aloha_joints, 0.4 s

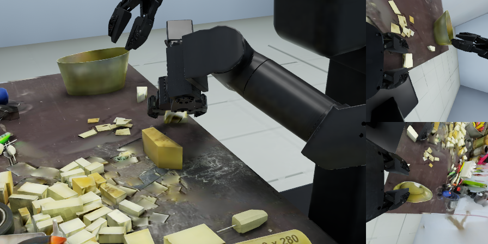R joints 70 -42 -73 -156 -73 67 0, 236 -399 128, 52 5 -86, 30 -95 13, 45. L joints -18 20 -59 -121 -15 44 -65, 199 -162 31, -26 -72 -64, -94 35 0, 48. Camera 598 722 468, -39 -82 -43, -90 43 0
[-0.317, 0.352, -1.038, -2.109, -0.262, 0.768, -1.131, 0.58, 1.218, -0.726, -1.273, -2.717, -1.271, 1.167, -0.006, 0.55]

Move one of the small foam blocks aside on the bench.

[-0.334, 0.355, -1.043, -2.137, -0.250, 0.799, -1.129, 0.36, 1.222, -0.730, -1.276, -2.717, -1.273, 1.165, -0.006, 0.54]
